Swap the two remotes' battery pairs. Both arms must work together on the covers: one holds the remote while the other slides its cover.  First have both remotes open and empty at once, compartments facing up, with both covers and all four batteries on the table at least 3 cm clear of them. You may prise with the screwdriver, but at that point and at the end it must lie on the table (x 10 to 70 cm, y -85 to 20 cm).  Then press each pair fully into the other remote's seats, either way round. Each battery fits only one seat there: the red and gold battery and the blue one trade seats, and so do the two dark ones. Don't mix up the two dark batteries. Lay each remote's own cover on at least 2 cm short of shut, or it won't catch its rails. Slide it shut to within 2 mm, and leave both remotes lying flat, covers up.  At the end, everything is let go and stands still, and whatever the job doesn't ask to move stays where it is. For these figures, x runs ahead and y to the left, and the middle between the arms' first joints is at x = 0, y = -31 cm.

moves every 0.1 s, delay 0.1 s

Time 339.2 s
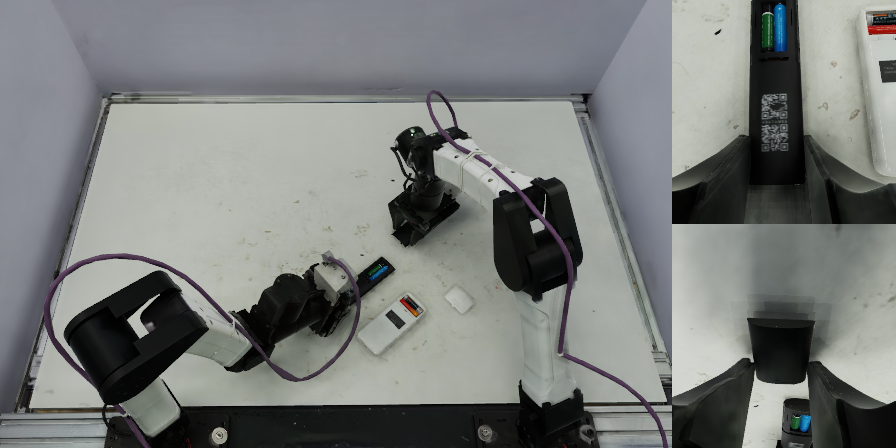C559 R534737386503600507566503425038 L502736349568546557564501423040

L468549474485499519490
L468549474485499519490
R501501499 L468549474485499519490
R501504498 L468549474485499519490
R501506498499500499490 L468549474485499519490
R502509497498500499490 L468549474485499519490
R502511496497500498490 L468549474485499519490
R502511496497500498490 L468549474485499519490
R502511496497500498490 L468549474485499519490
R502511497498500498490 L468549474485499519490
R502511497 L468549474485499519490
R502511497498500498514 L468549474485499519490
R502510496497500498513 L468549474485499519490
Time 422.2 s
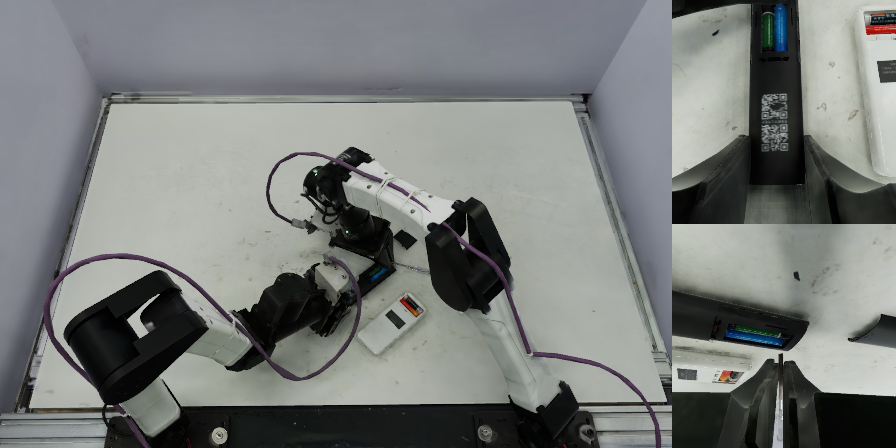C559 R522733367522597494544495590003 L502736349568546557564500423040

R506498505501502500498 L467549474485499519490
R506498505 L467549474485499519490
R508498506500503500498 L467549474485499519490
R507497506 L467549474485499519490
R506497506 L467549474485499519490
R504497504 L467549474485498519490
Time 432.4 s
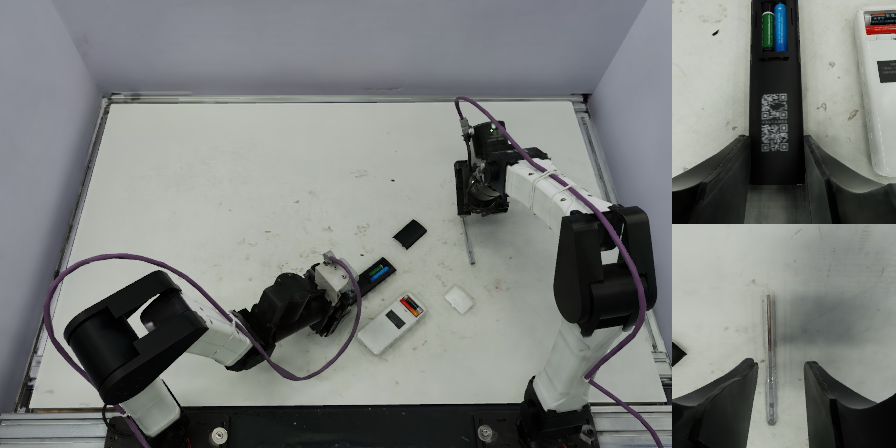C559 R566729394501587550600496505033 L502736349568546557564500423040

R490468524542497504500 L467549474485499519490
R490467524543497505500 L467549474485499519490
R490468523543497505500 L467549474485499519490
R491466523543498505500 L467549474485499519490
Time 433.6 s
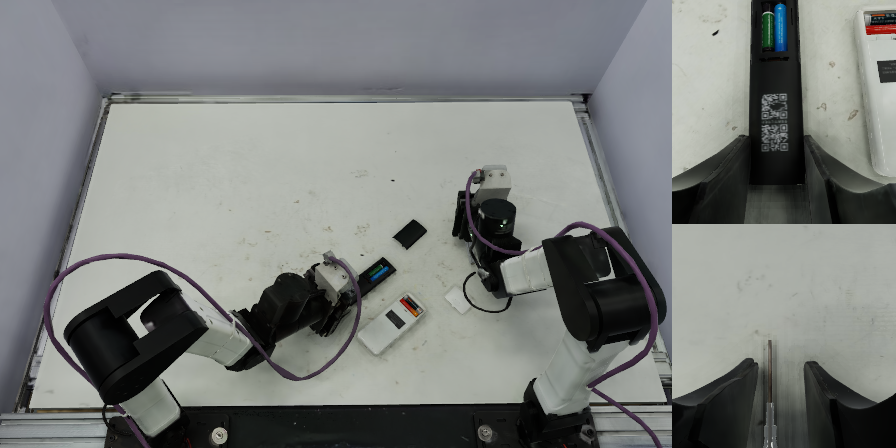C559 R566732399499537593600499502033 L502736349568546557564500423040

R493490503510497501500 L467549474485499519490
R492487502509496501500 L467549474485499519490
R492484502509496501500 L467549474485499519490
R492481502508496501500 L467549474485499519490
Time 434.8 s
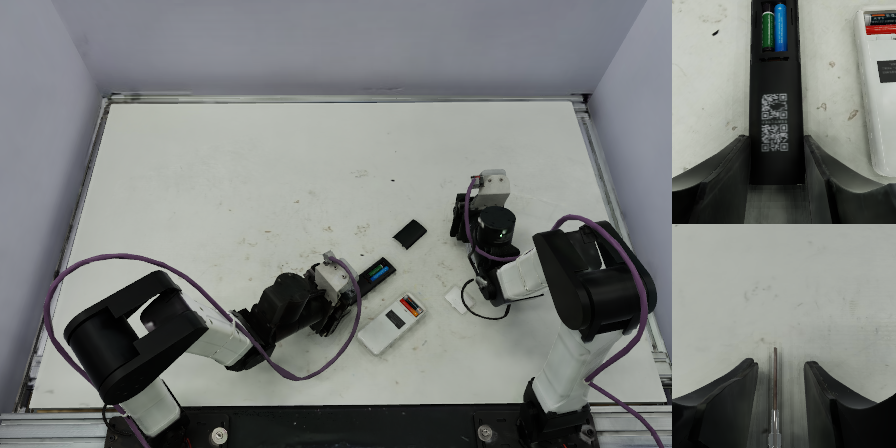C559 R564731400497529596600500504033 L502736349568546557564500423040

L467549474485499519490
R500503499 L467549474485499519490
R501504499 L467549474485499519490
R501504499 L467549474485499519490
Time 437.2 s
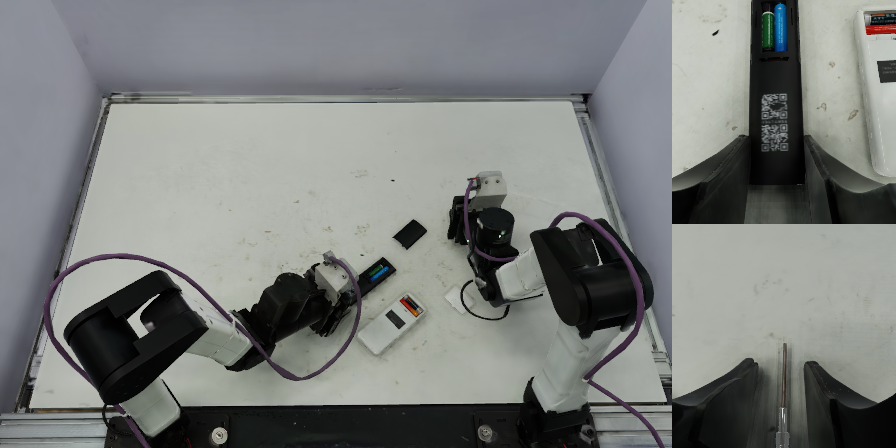C559 R563734399493532595600501507033 L502736349568546557564500423040

R502507499499500499500 L467549474485499519490
R502508499 L467549474485499519490
R502505500 L467549474485499519490
R501503500 L467549474485499519490
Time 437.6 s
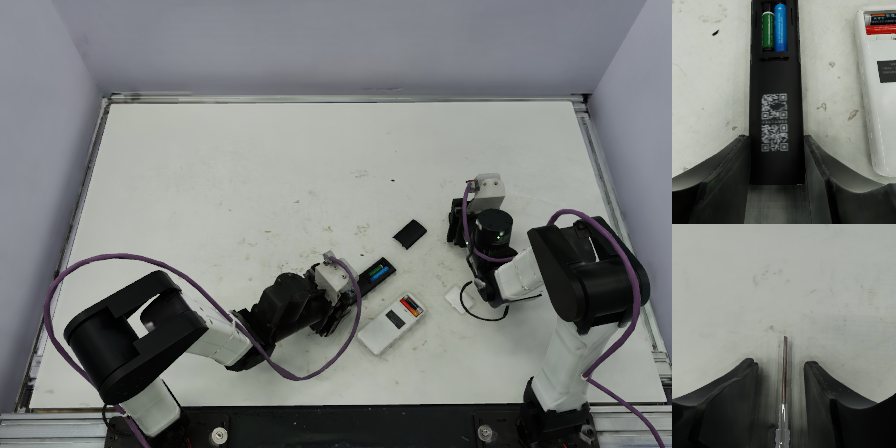C559 R563736399493533594600500507033 L502736349568546557564500423040

R501503500 L467549474485499519490
R502503499 L467549474485499519490
R502503499 L467549474485499519490
R502503499 L467549474485499519490
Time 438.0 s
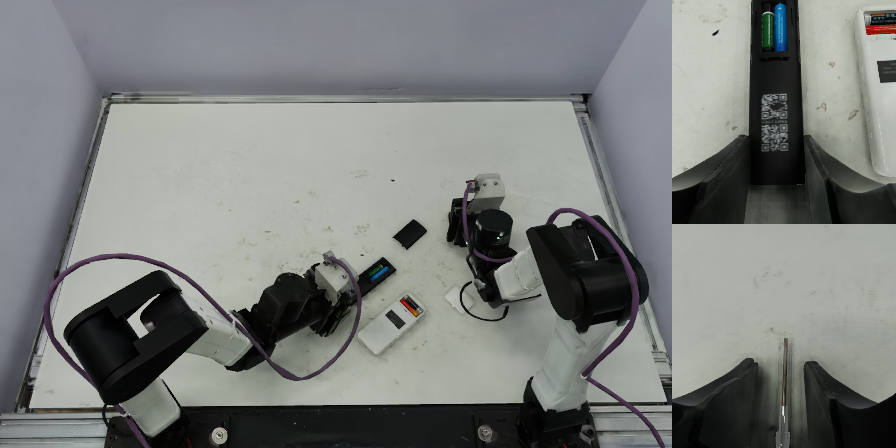C559 R563736399493532594600500507033 L502736349568546557564500423040

R502503499 L467549474485499519490
R502503499 L467549474485499519490
R502503498 L467549474485499519490
R501503498 L467549474485499519490
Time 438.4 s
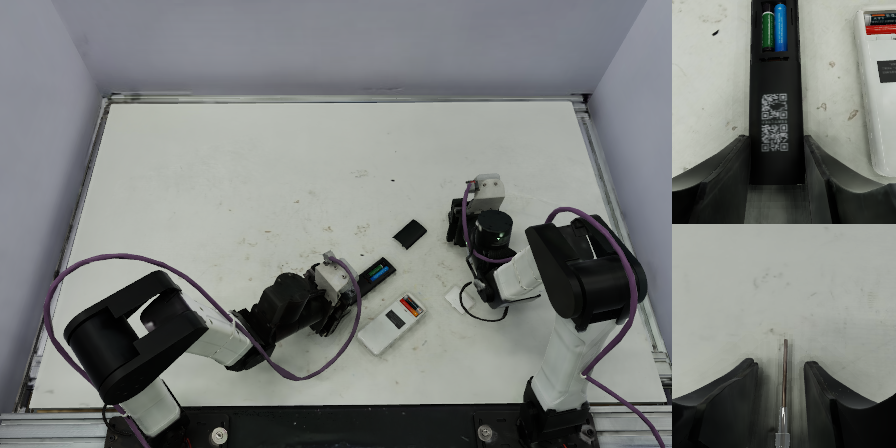C559 R563736399493532595600500508033 L502736349568546557564500423040

R501503498 L467549474485499519490
R501503499 L467549474485499519490
R501503499 L467549474485499519490
R501503499 L467549474485499519490
R501503499 L467549474485499519490
R501502499 L467549474485499519490
R501503499 L467549474485499519490
R501503499 L467549474485499519490
R501502499 L467549474485499519490
R500502499 L467549474485499519490
R500502499 L467549474485499519490
R500502499 L467549474485499519490
R500502499 L467549474485499519490
R500502499 L467549474485499519490
R500502499 L467549474485499519490
R500502499 L467549474485499519490
R500502499 L467549474485499519490
R500502499498500499466 L467549474485499519490
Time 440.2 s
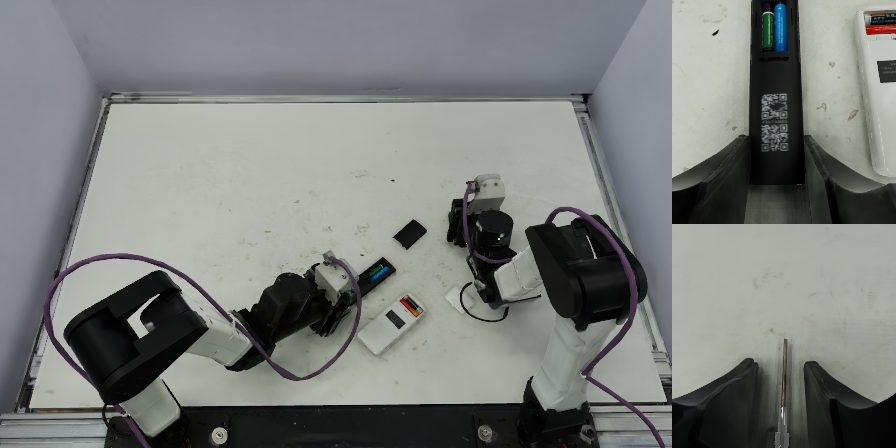C559 R563736399492532595600500508033 L502736349568546556564500423040

R500502499498500499466 L467549474485499519490
R499502499498499500478 L467549474485499519490
R496502499 L467549474485499519490
R496502499 L467549474485499519490
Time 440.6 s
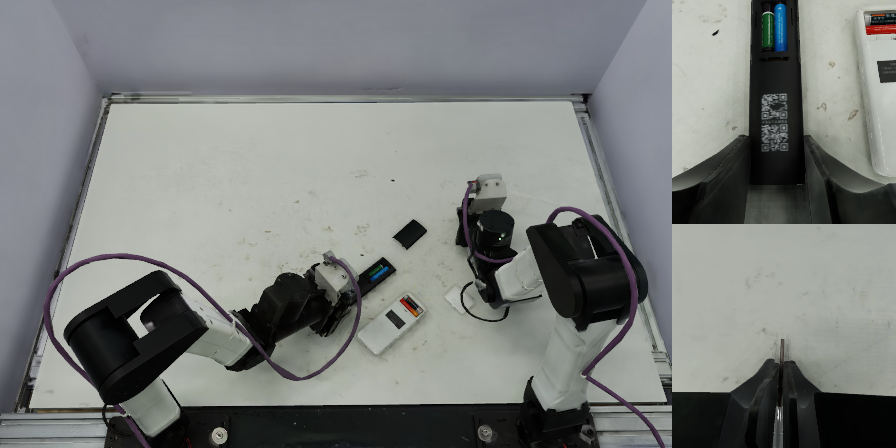C559 R564736399494532595600499506003 L502736349568546556564500423040

R496501499 L467549474485499519490
R496501499 L467549474485499519490
R496501499 L467549474485499519490
R496501499 L467549474485499519490
R496501499 L467549474485499519490
R496501499 L467549474485499519490
R496501499 L467549474485499519490
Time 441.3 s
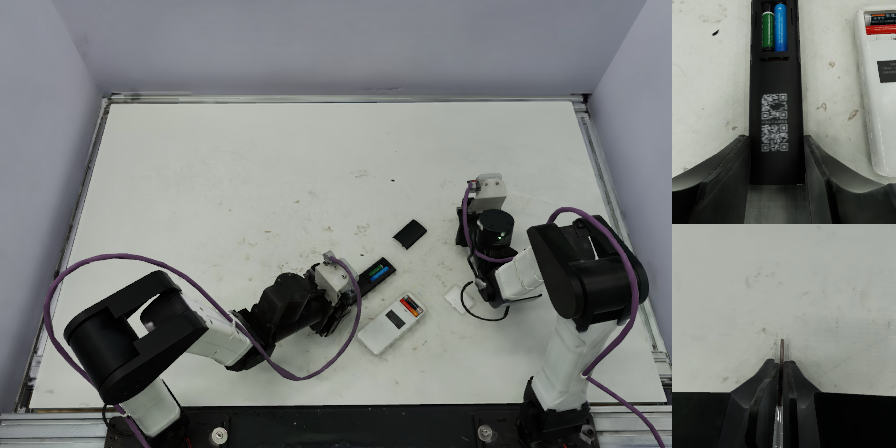C559 R564736399495532594600498506003 L502736349568546556564500423040

R496501499 L467549474485499519490
R497501499 L467549474485499519490
R498488499 L467549474485499519490
R498476499 L467549474485499519490
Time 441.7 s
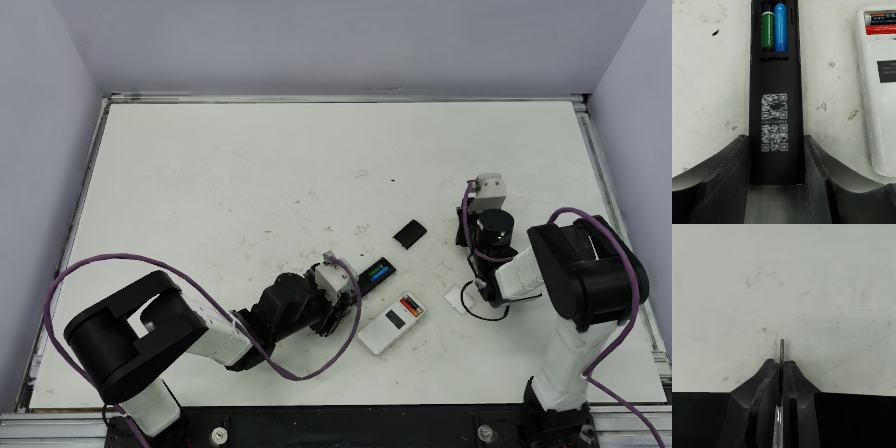C559 R564736399494533594600498507003 L502736349568546556564500423040

R498464500 L467549474485499519490
R499453504504501501498 L467549474485499519490
R493453506502499498498 L467549474485499519490
R485456506499495496498 L467549474485499519490
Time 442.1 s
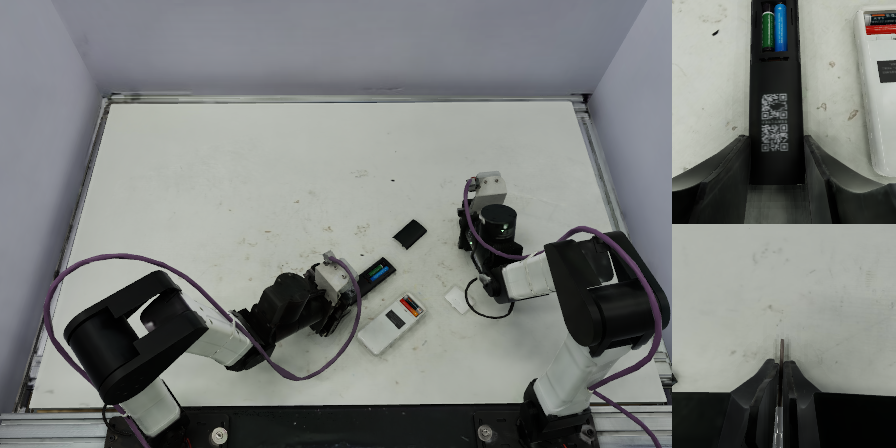C559 R564733394492544589600498510003 L502736349568546556564500423040

R478464503495492493498 L467549474485499519490
R475473498492490491498 L467549474485499519490
R477478496490489489498 L467549474485499519490
R478479495490489488498 L467549474485499519490
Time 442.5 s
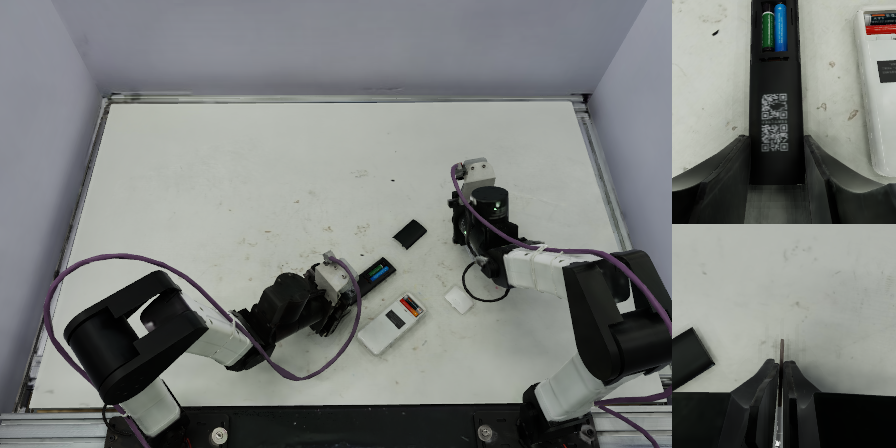C559 R556730390487559580598494520003 L502736349568546556564500423040

R478477496490488487498 L467549474485499519490
R477476497491488487498 L467549474485499519490
R477476498492487487498 L467549474485499519490
R478480498491487487498 L467549474485499519490
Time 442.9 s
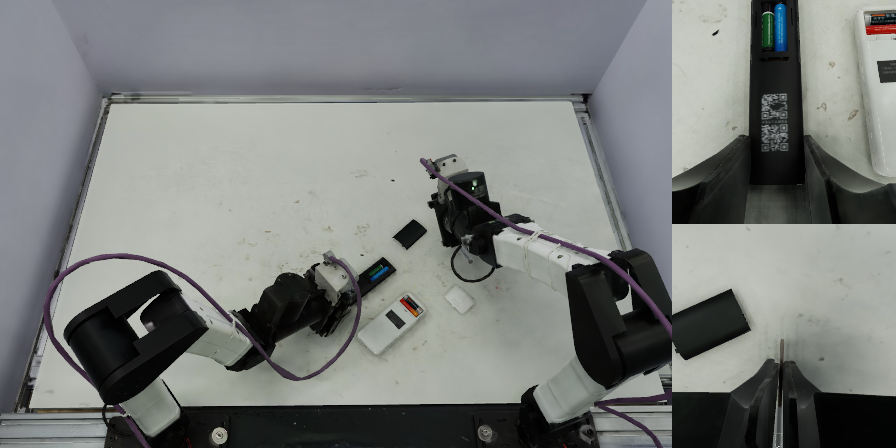C559 R549727385485575565593488535003 L502736349568546556564500423040

R479487497490487487498 L467549474485499519490
R479491496489487487498 L467549474485499519490
R478491496489486487498 L467549474485499519490
R477489497490486487498 L467549474485499519490
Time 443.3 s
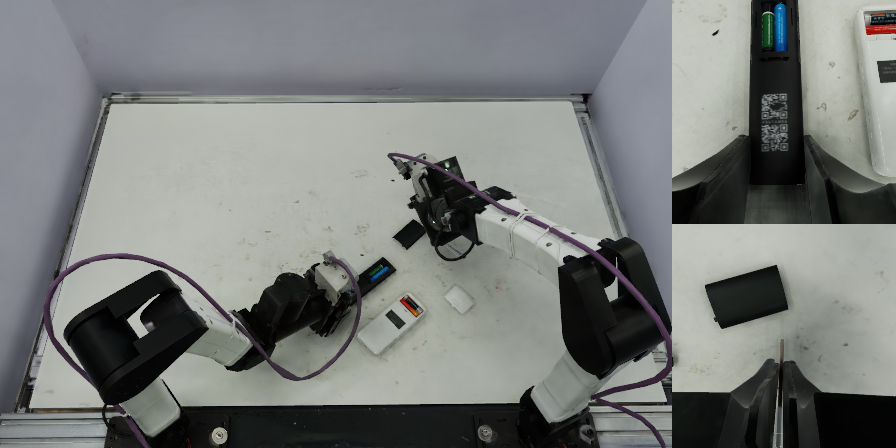C559 R544727380487586550586485548003 L502736349568546556564500423040

R476489499491485487498 L467549474485499519490
R477490498491485487498 L467549474485499519490
R477491497490485487498 L467549474485499519490
R478492497490485487498 L467549474485499519490
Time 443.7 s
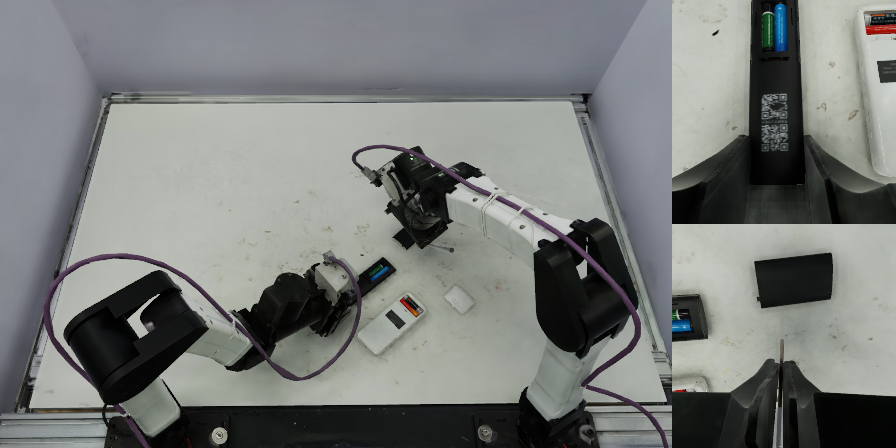C559 R536725375493595529575486565003 L502736349568546556564500423040

R478492497490484487498 L467549474485499519490
R478493496490484487498 L467549474485499519490
R478494495490483487498 L467549474485499519490
R478494495490483487498 L467549474485499519490
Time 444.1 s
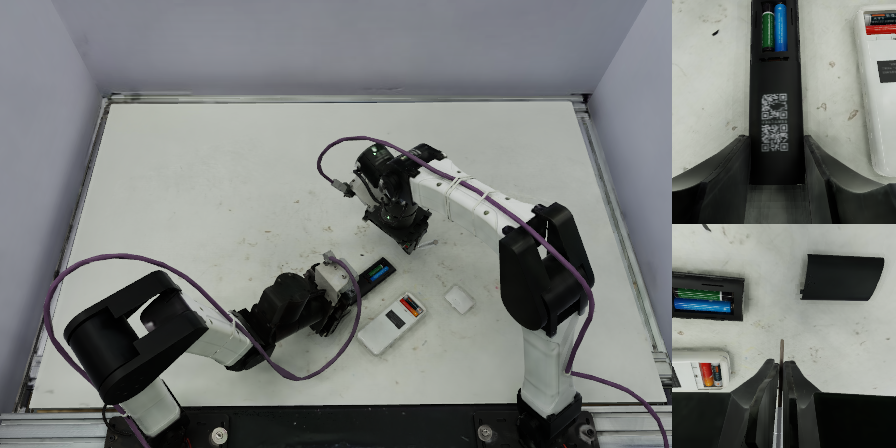C559 R530724371503599512563489577003 L502736349568546556564500423040

R479496495490484487498 L467549474485499519490
R481497496491485488498 L467549474485499519490
R486498498494487490498 L467549474485499519490
R492502501497491493498 L467549474485499519490
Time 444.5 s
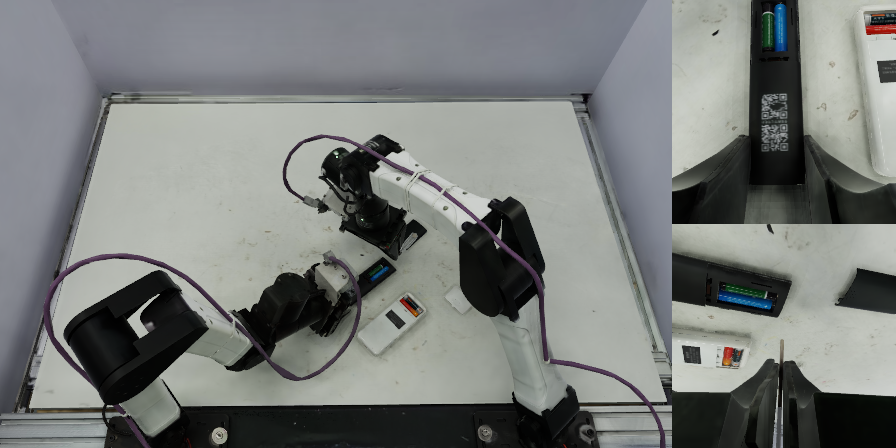C559 R523724367514599498551495586003 L502736349568546556564500423040

R496504505501493497498 L467549474485499519490
R496506510504495499498 L467549474485499519490
R493508513506495501498 L467549474485499519490
R492511513506496501498 L467549474485499519490
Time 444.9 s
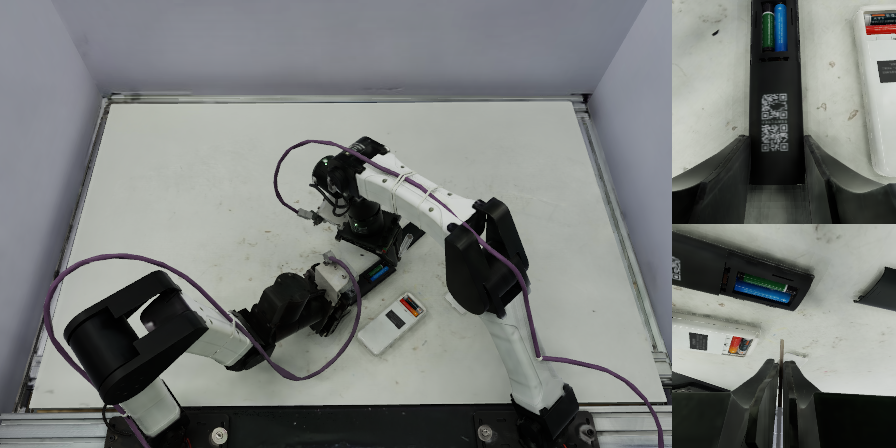C559 R524725364518598494548497588003 L502736349568546556564500423040

R492514513505496500498 L467549474485499519490
R491515513505496500498 L467549474485499519490
R491514513505496500498 L467549474485499519490
R491510513506496501498 L467549474485499519490
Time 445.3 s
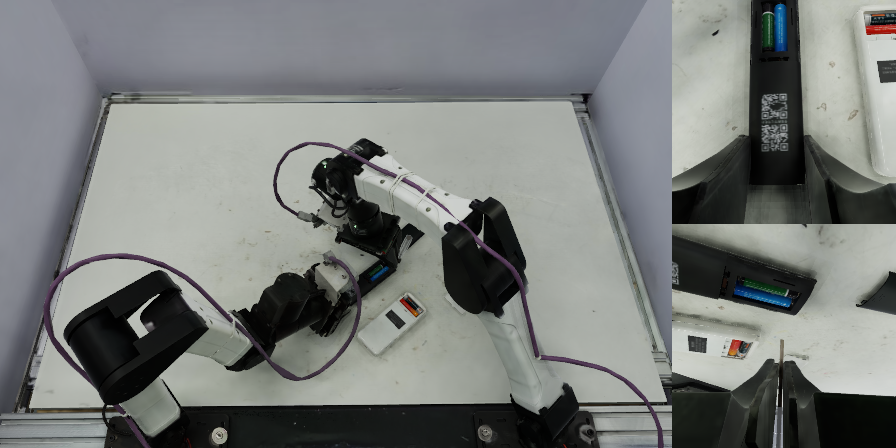C559 R524727364520598492547498588003 L502736349568546556564500423040

R491506514507496502498 L467549474485499519490
R491505515508496503498 L467549474485499519490
R491505515508496503498 L467549474485499519490
R491505515508496503498 L467549474485499519490
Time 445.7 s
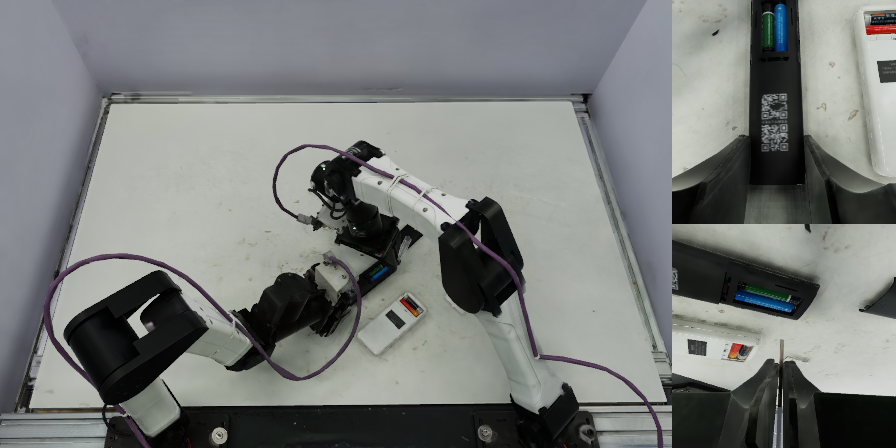C559 R524728364520598492547498588003 L502736349568546556564500423040

R492504514507497502498 L467549474485499519490
R494502512506498501498 L467549474485499519490
R497501509505499501498 L467549474485499519490
R498501507503499500498 L467549474485499519490
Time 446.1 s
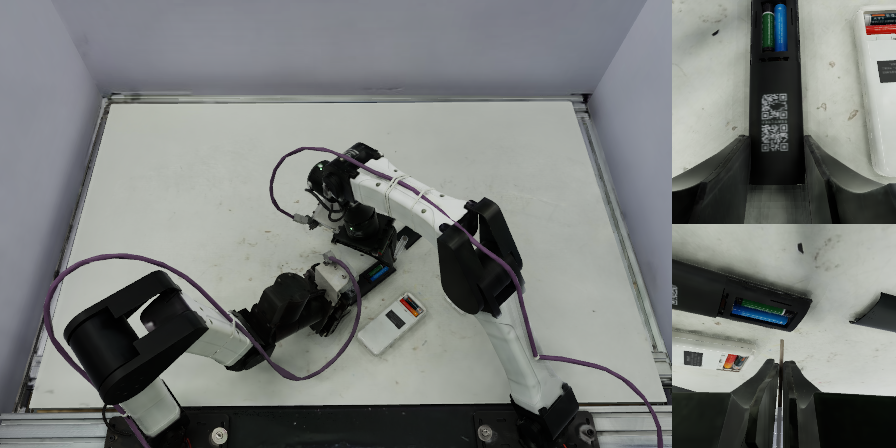C559 R522729366518598497544495590003 L502736349568546556564500423040

R499500504 L467549474485499519490
L467549474485499519490
L467549474485499519490
L467549474485499519490
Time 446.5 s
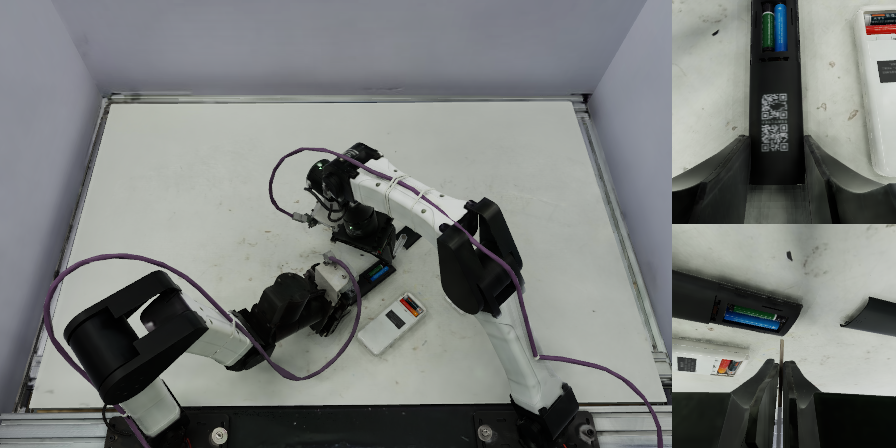C559 R522729367518598499544493590002 L502736349568546556564500423040

L467549474485499519490
R499501498 L467549474485499519490
R499502497 L467549474485499519490
R499502497 L467549474485499519490
R499502497 L467549474485499519490
R500502498 L467549474485499519490
R500502498 L467549474485499519490
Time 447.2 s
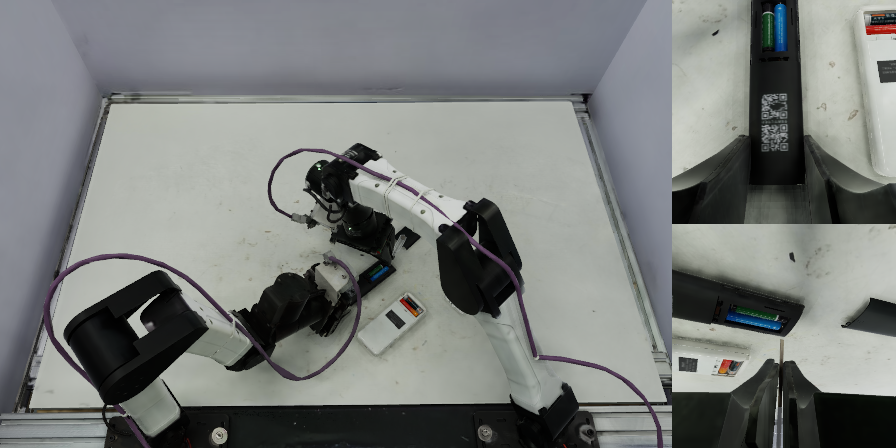C559 R521729367519598499543493590002 L502736349568546556564500423040

R500501498 L467549474485499519490
R500501498 L467549474485499519490
R500501498 L467549474485499519490
R500501498 L467549474485499519490
R500501498 L467549474485499519490
R500501499 L467549474485499519490
R500501499 L467549474485499519490
L467549474485499519490
L467549474485499519490
L467549474485499519490
L467549474485499519490
L467549474485499519490
L467549474485499519490
L467549474485499519490
L467549474485499519490
L467549474485499519490
R501503499 L467549474485499519490
R501506498498500499498 L467549474485499519490
R501509498 L467549474485499519490
R500509500498500499498 L467549474485499519490
R500507500 L467549474485499519490
R499504501 L467549474485499519490
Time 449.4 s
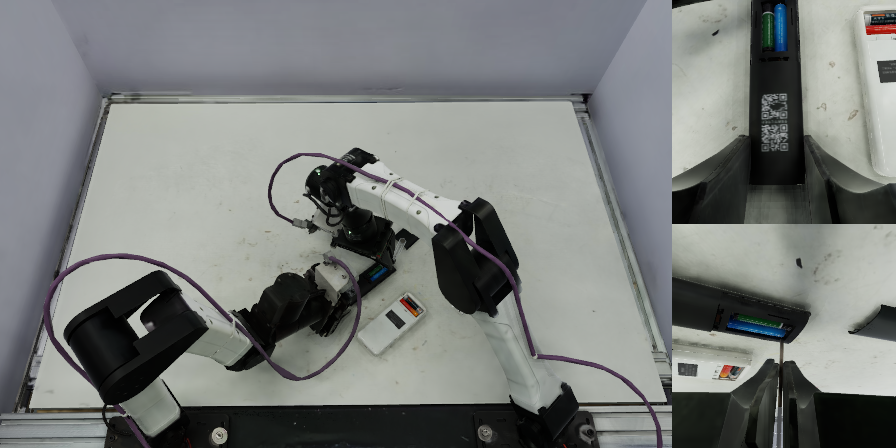C559 R522731366521598496543494590002 L502736349568546556564500423040

R499503501 L467549474485499519490
R499503501 L467549474485499519490
R499503501 L467549474485499519490
R499503501 L467549474485499519490
R499503501 L467549474485499519490
R499503502 L467549474485499519490
R499503501 L467549474485499519490
R499503501 L467549474485499519490
R499503501 L467549474485499519490
R499503501 L467549474485499519490
R500501501 L467549474485499519490
R499498501 L467549474485499519490
R498498502 L467549474485499519490
R497498503501500501498 L467549474485499519490
R496498503 L467549474485499519490
R497498503 L467549474485499519490
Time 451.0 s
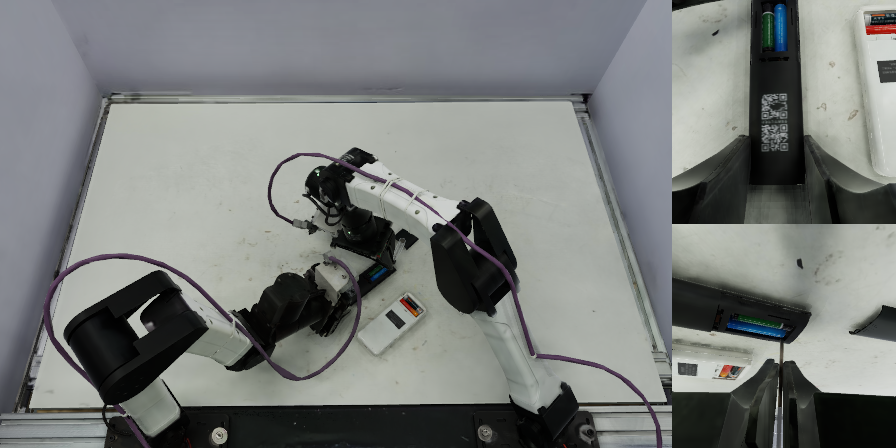C559 R522732366521598496543494590002 L502736349568546556564500423040

R497498503 L467549474485499519490
R497498503 L467549474485499519490
R497498503 L467549474485499519490
R497498503 L467549474485499519490
R497498503 L467549474485499519490
R497498502 L467549474485499519490
R497498502 L467549474485499519490
R498498503 L467549474485499519490
R498498502 L467549474485499519490
R498498502 L467549474485499519490
R498498502 L467549474485499519490
R498498502 L467549474485499519490
R498498502 L467549474485499519490
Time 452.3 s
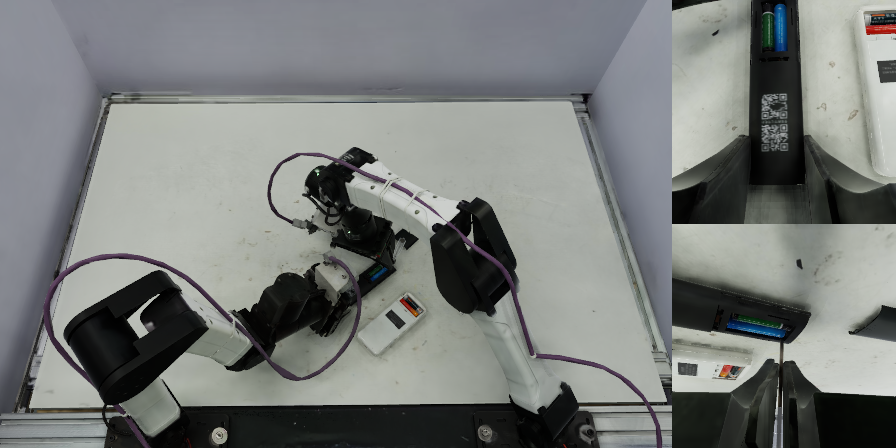C559 R522732366521598496543494590002 L502736349568546557564500423040

R499498501 L467549474485499519490
R499498501 L467549474485499519490
R499498501 L467549474485499519490
R500498500 L467549474485499519490
R502499498 L467549474485499519490
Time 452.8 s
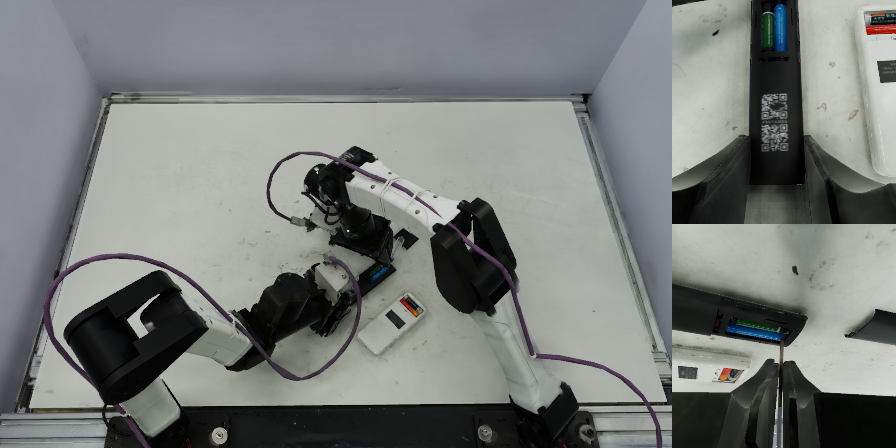C559 R520732368518598499544493590002 L502736349568546557564500423040

R505498495498500497498 L467549474485499519490
R505498495498500497498 L467549474485499519490
R505498495498500497498 L467549474485499519490
R505498495498500498498 L467549474485499519490
R504498495 L467549474485499519490
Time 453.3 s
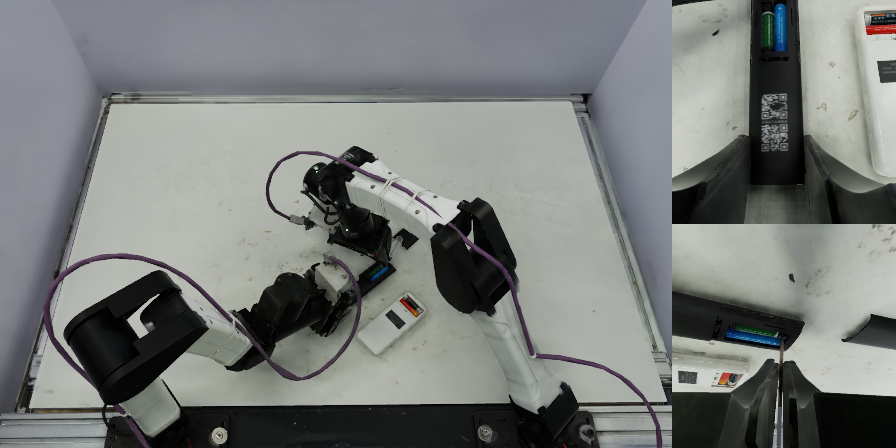C559 R520732368519598498543493590002 L502736349568546557564500423040

R503499496 L467549474485499519490
R502499497 L467549474485499519490
R502499498 L467549474485499519490
L467549474485499519490
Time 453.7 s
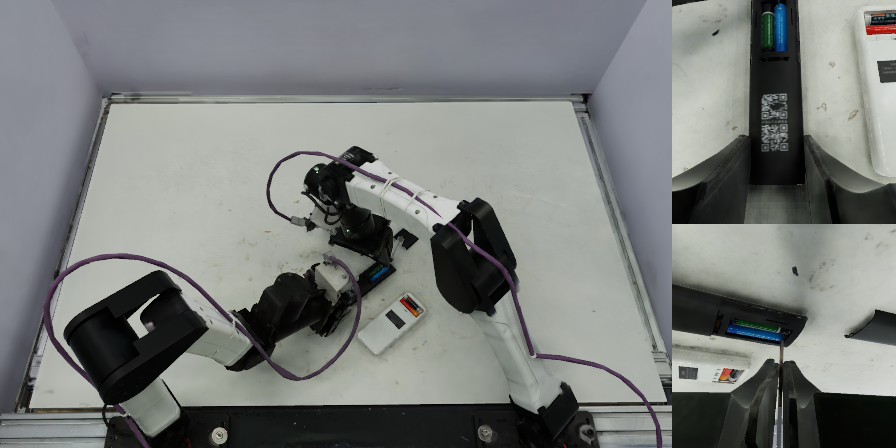C559 R521731367520598497543494590002 L502736349568546557564500423040

L467549474485499519490
L467549474485499519490
R501503499499500499498 L467549474485499519490
R501506499 L467549474485499519490
R501506499 L467549474485499519490
R501506499 L467549474485499519490
R501505499 L467549474485499519490
R501505499 L467549474485499519490
R500505499 L467549474485499519490
R500505499 L467549474485499519490
R500505499 L467549474485499519490
R500504499 L467549474485499519490
R500504500 L467549474485499519490
R500504500 L467549474485499519490
R500504501 L467549474485499519490
R502504502499501499498 L467549474485499519490
R503504503 L467549474485499519490
R505504504499502499498 L467549474485499519490
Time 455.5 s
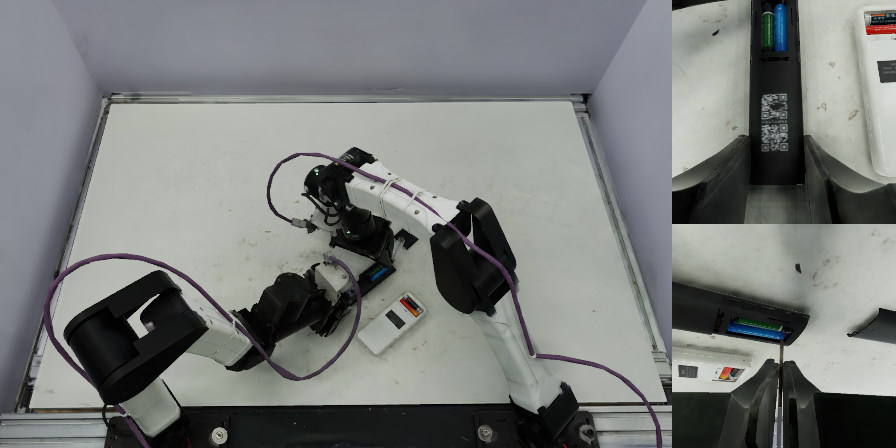C559 R522732366521598496543494590002 L502736349568546557564500423040

R505503507500503500498 L467549474485499519490
R505503507500503500498 L467549474485499519490
R507503508500503500498 L467549474485499519490
R507503508500503500498 L467549474485499519490
R506503508500503500498 L467549474485499519490
R506503508500503500498 L467549474485499519490
R506503508500503500498 L467549474485499519490
R506503507 L467549474485499519490
R506503507 L467549474485499519490
R506503507 L467549474485499519490
R506503508 L467549474485499519490
R506503508 L467549474485499519490
R506503507 L467549474485499519490
R507503508500503500498 L467549474485499519490
R508503509500503500498 L467549474485499519490
R509503510500504500498 L467549474485499519490
R511502511500504500498 L467549474485499519490
R510502511500504500498 L467549474485499519490
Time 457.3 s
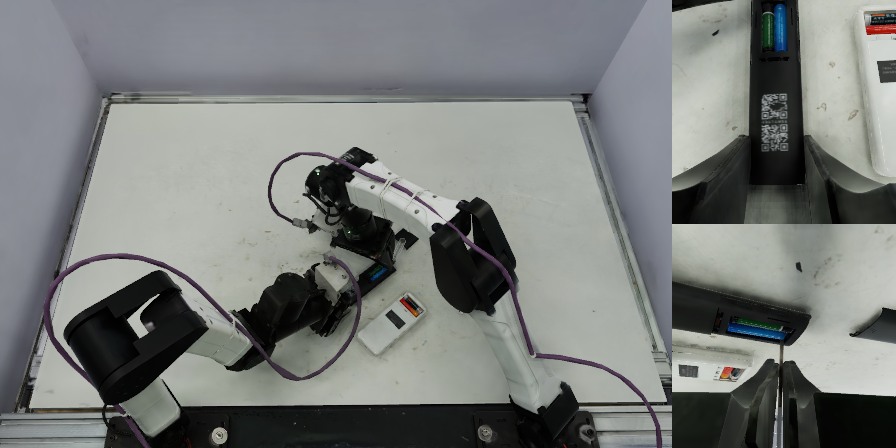C559 R522732366521598495545495589002 L502736349568546556564500423040

R510502511500503500498 L467549474485499519490
R510502511501503499498 L467549474485499519490
R510502510501503499498 L467549474485499519490
R510502510501503499498 L467549474485499519490
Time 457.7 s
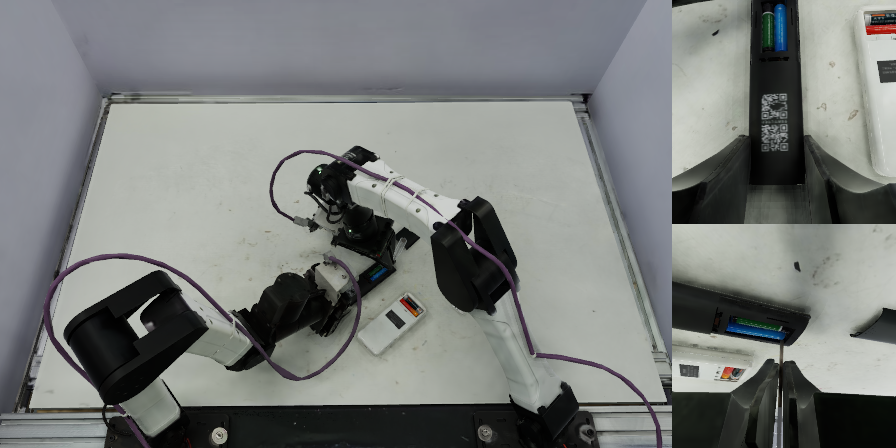C559 R522732366520598494546496589002 L502736349568546556564500423040

R510502510 L467549474485499519490
R510502510 L467549474485499519490
R510502510 L467549474485499519490
R510502510 L467549474485499519490
R510502510 L467549474485499519490
R504511513503500499498 L467549474485499519490
R499518516505498499498 L467549474485499519490
R497522517506497499498 L467549474485499519490
R495526517506497500498 L467549474485499519490
R492530518506498502498 L467549474485499519490
R490533519505498503498 L467549474485499519490
R488535519505499505498 L467549474485499519490
R487537520505499506498 L467549474485499519490
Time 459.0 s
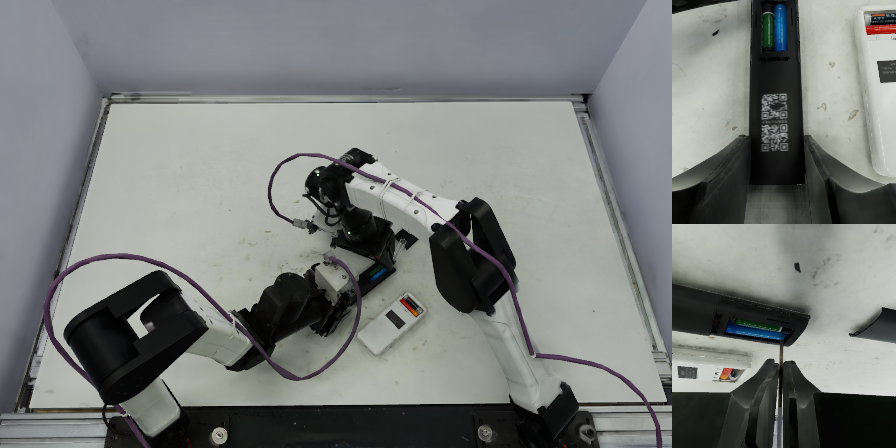C559 R522732366522597496544494590002 L502736349568546556564501423040

R485539521505499506498 L467549474485499519490
R483540522505499507498 L467549474485499519490
R481543523505500508498 L467549474485499519490
R482543522505500508498 L467549474485499519490
R482543522505500508498 L467549474485499519490
R482543522505500508498 L467549474485499519490
R482543522505500508498 L467549474485498519490
R482543522505500508498 L467549474485498519490
R482543522505500508498 L467549474485498519490
R481542523505500508498 L467549474485499519490
R482542523505500508498 L467549474485498519490
R482543522505500508498 L467549474485498519490
R482543522505500508498 L467549474485499519490
R480545520505494508498 L467549474485499519490
R478546518505489508498 L467549474485499519490
R477547518505487509498 L467549474485498519490
R477548518504484509498 L467549474485498519490
R475549516503483509498 L467549474485498519490
R474551514502482510498 L467549474485498519490
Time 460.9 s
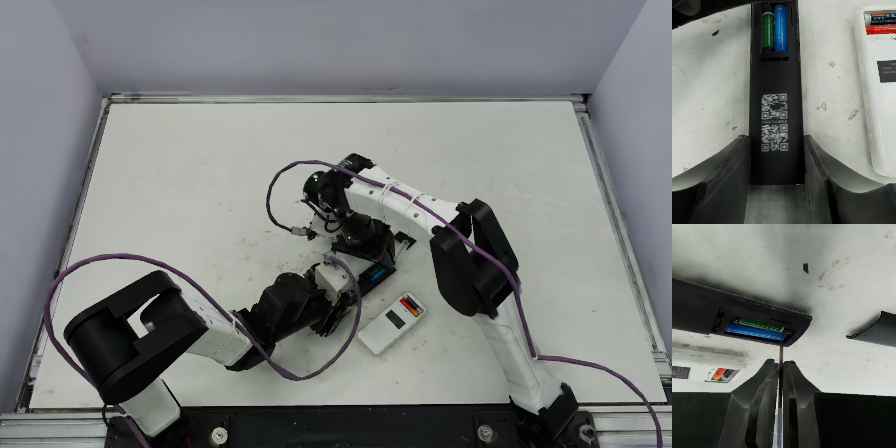C559 R522733366523597500534492594002 L502736349568546556564501423040

R474550514502486510498 L467549474485498519490
R474550515502491511498 L467549474485498519490
R473550515501495512498 L467549474485498519490
R473550516501497512498 L467549474485498519490
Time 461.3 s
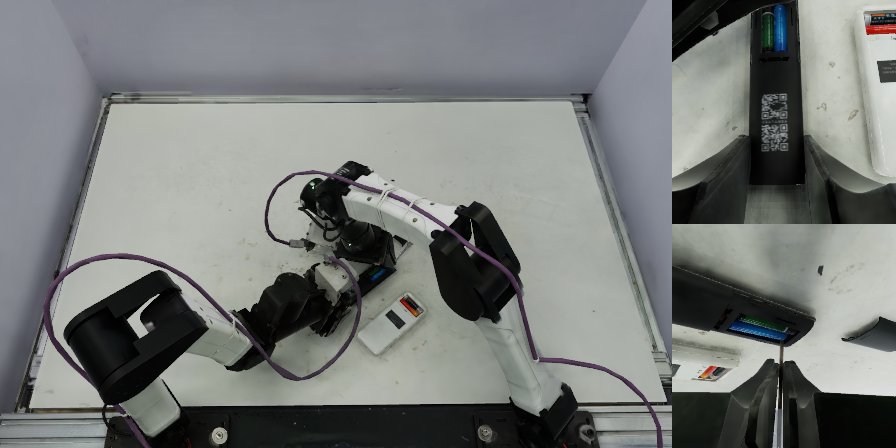C559 R523733366525597503524491597003 L502736349568546556564501423040

R472549515501498513498 L467549474485498519490
R472549515501498513498 L467549474485498519490
R472549515501498513498 L467549474485498519490
R472549516501498513498 L467549474485498519490
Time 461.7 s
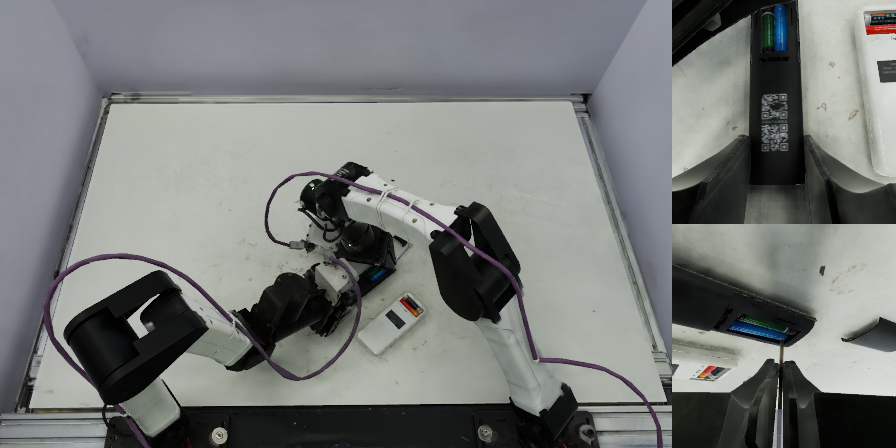C559 R523733366526597503523491597003 L502736349568546556563501423040

R472549515500498513498 L467549474485498519490
R472549515501498513498 L467549474485498519490
R477535512501498510498 L467549474485498519490
R483521509501497507498 L467549474485498519490
R489508507501497505498 L467549474485498519490
R496495503500497502498 L467549474485498519490
R495494504500505503498 L467549474485498519490
R495493505499513504498 L467549474485498519490
R494494506499519506498 L467549474485498519490
R493494506499522507498 L467549474485498519490
R494494505500517507498 L467549474485498519490
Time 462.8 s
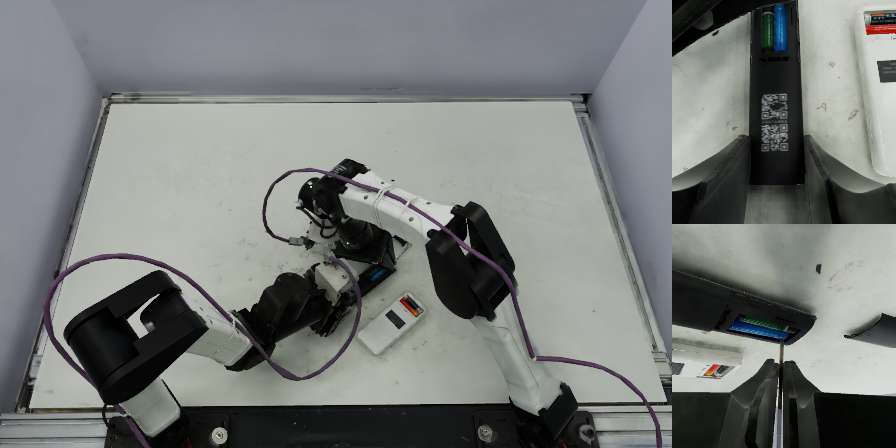C559 R523732365526597499533492594003 L502736349568546556563501423040

R493495506500512507498 L467549474485498519490
R494495506501506506498 L467549474485498519490
R494495506501504505498 L467549474485498519490
R494495506501503505498 L467549474485498519490
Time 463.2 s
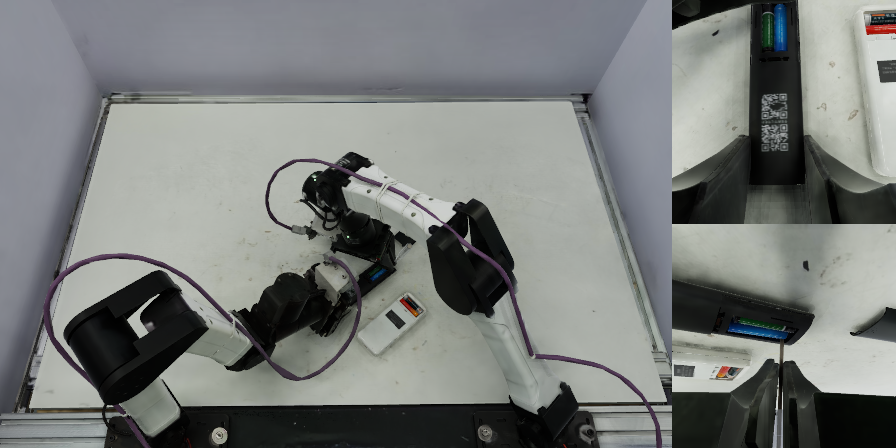C559 R522732366525597497540493591003 L502736349568546556563501423040

R494495506501503505498 L467549474485498519490
R495495507502502504498 L467549474485498519490
R496495507502501503498 L467549474485499519490
R498497506 L467549474485499519490
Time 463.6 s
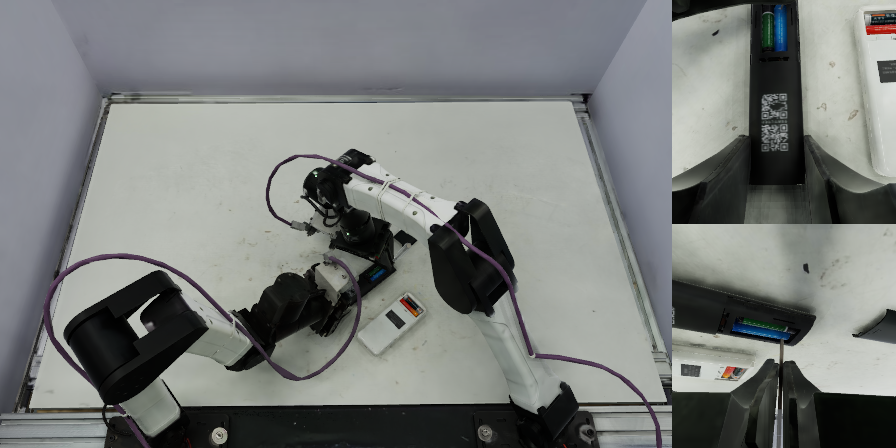C559 R521732366520598496543495590003 L502736349568546556564500423040

R501497503 L467549474485499519490
R503498501 L467549474485499519490
R504498500 L467549474485499519490
R503498500 L467549474485499519490
R503499500 L467549474485498519490
R503499499 L467549474485499519490
R503499499 L467549474485499519490
R503499499 L467549474485499519490
R503499499 L467549474485499519490
R502499500 L467549474485499519490
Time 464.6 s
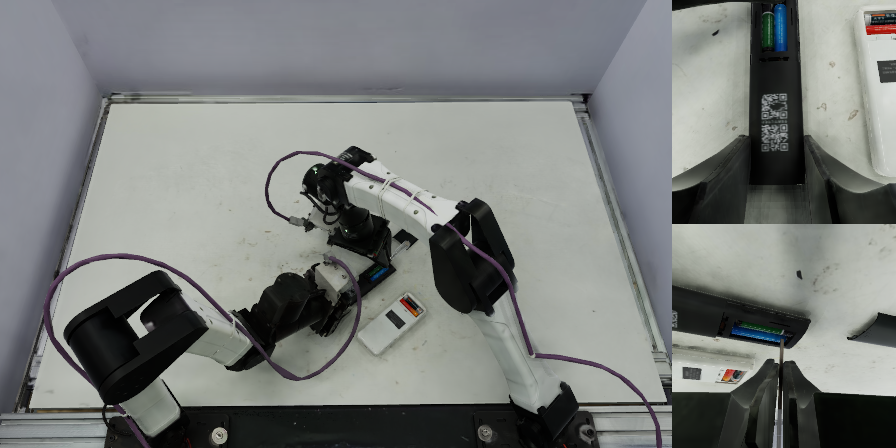C559 R520731367519598496544495590003 L502736349568546556564500423040

R502499500 L467549474485499519490
L467549474485499519490
L467549474485499519490
L467549474485499519490
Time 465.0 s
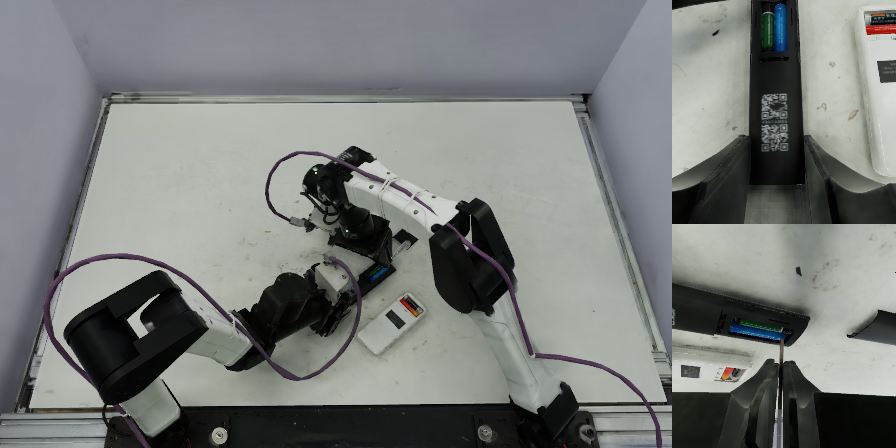C559 R521731367520598497543494590003 L502736349568546556564500423040

L467549474485499519490
R503500500 L467549474485499519490
R506500500 L467549474485499519490
R506500500 L467549474485499519490
R505500500 L467549474485499519490
R501497501 L467549474485499519490
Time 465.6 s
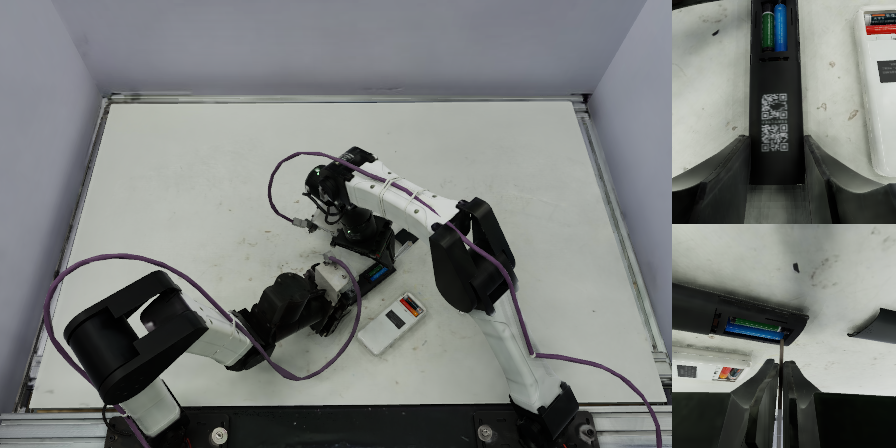C559 R522732367521598495544495590003 L502736349568546556564500423040

R500497500 L467549474485499519490
R500497500 L467549474485499519490
R500497500 L467549474485499519490
R499497501 L467549474485499519490
R498497502 L467549474485499519490
